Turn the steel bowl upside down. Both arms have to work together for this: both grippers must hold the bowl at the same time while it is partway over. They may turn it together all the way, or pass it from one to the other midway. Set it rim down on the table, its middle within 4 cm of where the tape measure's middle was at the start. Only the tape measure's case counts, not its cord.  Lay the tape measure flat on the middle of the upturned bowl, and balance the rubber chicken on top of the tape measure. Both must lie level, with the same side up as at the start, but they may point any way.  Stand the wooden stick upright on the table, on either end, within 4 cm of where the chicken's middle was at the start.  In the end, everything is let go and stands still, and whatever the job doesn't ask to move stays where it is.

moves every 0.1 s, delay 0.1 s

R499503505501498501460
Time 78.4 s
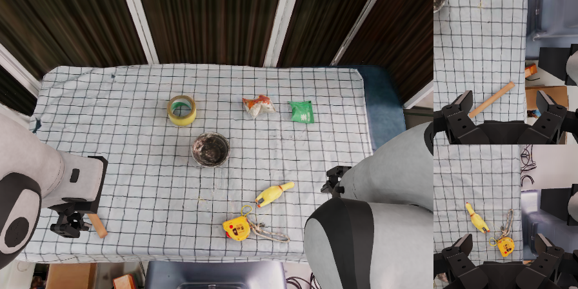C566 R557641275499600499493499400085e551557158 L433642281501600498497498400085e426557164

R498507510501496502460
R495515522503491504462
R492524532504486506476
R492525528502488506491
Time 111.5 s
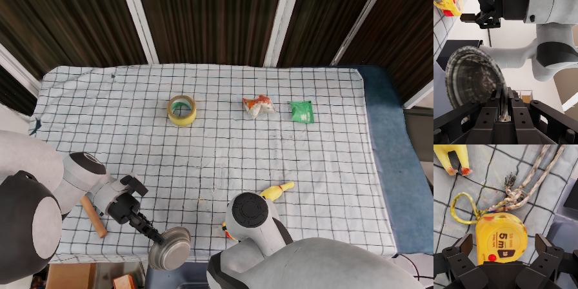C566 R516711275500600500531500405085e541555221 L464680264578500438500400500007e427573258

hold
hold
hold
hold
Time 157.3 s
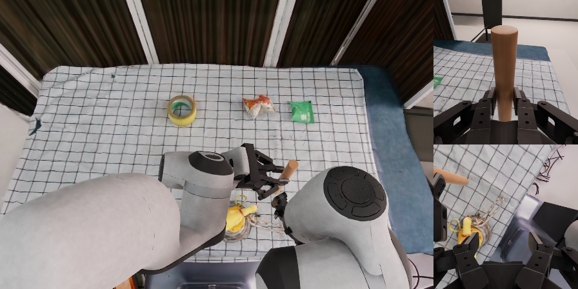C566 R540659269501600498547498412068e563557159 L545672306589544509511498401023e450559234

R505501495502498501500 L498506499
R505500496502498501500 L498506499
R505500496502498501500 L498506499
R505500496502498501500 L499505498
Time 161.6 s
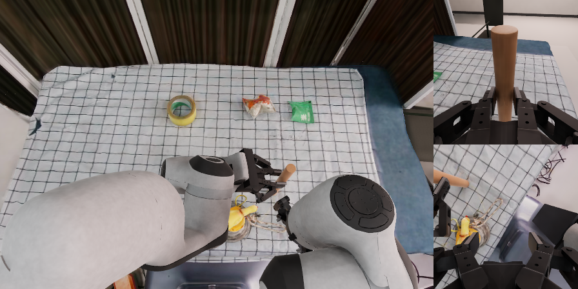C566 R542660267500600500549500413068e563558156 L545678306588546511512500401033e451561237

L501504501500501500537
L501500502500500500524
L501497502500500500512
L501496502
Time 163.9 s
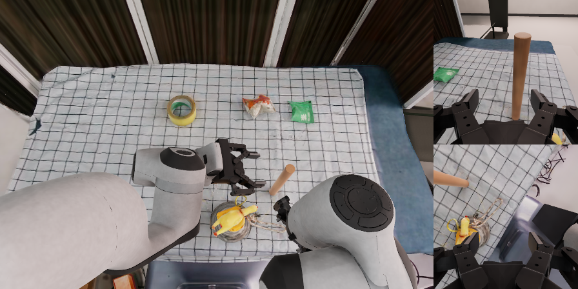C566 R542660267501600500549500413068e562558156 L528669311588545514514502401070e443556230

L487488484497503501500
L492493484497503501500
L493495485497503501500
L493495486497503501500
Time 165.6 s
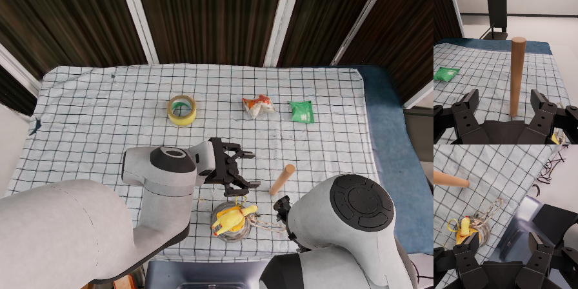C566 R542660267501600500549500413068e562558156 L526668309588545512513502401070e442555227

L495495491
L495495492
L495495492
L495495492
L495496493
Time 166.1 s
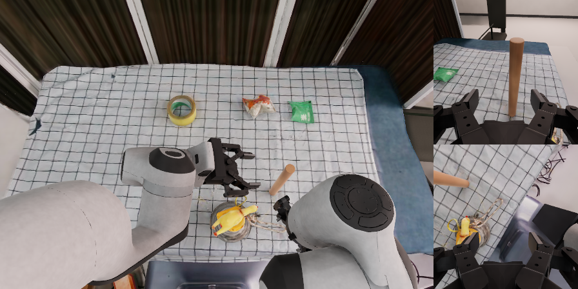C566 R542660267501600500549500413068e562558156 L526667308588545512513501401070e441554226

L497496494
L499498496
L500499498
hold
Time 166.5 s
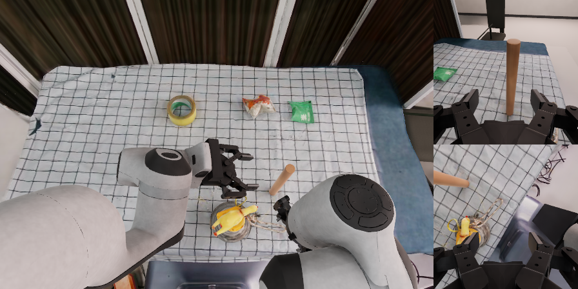C566 R542660267501600500549500413068e562558156 L524666307589545511512500401070e441554224

hold
hold
hold
hold
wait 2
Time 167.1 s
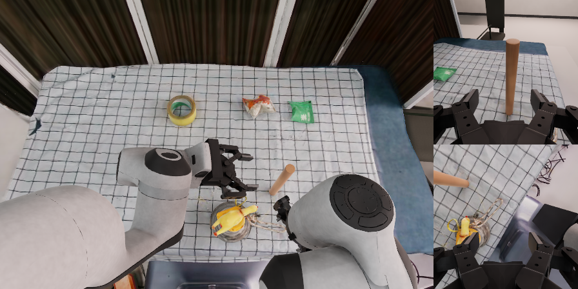C566 R542660267501600500549500413068e562558156 L524666307589545511512500401070e441554224

hold
hold
hold
hold
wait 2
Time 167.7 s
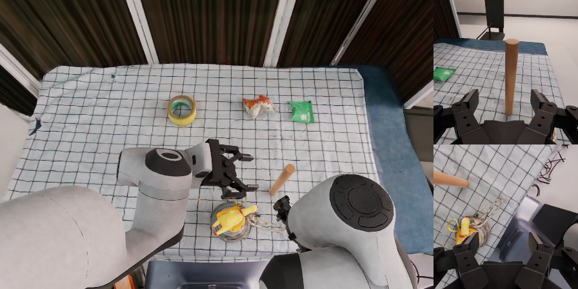C566 R542660267501600500549500413068e562558156 L525666306589545510512500401070e441554224

done
